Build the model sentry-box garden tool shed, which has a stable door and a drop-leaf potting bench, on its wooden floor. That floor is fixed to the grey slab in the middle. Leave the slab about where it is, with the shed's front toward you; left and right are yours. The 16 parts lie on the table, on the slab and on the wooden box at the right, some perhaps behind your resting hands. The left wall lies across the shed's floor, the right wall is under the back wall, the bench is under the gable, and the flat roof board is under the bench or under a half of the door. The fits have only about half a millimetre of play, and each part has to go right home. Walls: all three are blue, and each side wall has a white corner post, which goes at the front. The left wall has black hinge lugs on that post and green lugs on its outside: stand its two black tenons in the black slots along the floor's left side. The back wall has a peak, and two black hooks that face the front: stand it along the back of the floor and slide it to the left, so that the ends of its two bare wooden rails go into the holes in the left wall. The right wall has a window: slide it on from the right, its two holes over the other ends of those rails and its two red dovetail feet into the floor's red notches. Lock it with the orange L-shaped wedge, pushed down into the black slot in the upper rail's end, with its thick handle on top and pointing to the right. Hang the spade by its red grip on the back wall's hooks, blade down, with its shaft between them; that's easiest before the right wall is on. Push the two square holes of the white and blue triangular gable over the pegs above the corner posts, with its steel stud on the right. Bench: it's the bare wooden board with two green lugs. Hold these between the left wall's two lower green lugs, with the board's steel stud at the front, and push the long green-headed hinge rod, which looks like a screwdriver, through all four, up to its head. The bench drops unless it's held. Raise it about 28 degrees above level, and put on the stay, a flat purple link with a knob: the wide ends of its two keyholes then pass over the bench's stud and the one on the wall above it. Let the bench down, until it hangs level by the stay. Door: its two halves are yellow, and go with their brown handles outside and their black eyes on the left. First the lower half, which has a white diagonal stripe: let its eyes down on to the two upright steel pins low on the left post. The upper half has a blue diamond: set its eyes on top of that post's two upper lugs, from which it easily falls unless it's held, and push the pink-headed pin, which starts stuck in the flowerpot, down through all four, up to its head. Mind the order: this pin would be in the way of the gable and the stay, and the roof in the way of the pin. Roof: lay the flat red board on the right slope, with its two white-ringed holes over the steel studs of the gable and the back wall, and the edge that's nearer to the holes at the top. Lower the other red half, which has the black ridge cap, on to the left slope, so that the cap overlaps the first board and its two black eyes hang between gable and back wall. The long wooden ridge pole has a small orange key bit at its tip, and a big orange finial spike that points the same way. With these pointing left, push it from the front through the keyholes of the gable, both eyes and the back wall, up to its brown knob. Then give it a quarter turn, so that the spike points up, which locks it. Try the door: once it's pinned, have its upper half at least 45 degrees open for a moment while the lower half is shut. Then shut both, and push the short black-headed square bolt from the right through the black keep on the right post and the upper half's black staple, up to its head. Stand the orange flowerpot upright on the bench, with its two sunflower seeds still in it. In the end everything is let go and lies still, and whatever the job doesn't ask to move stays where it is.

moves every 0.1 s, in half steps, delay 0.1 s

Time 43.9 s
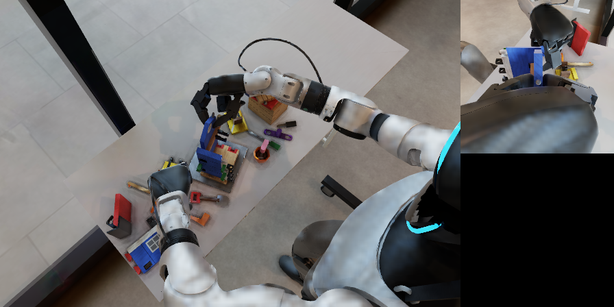C565 R489640331466553422407495537009e559620323 L474665299529596503491499600045e488607248

R499506487
R497508483
R499506484
R502506490
R501504496
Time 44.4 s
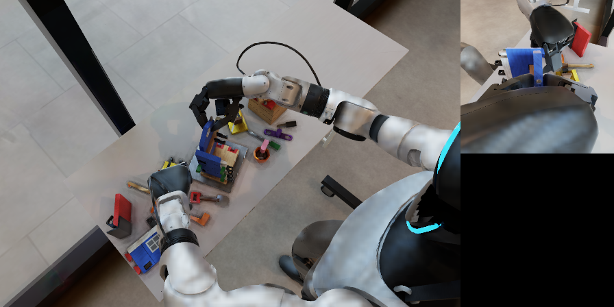C565 R488640329466553422408496538009e559620323 L474665299529596503491499600045e488607248

R503504497
R503504497
R501504499
R501504499
R501504499
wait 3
R501502499496504501496
R501502496490508501496
R500502497492508500496
R500500497494504500496
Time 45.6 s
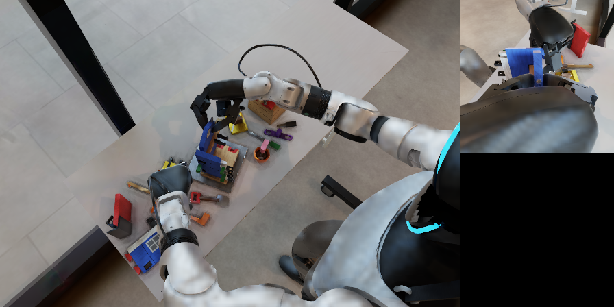C565 R488640328463551422409496540009e560621322 L474665299529596503491499600045e488607248

hold
hold
hold
hold
R500498500499500501529
R500498500500500500529
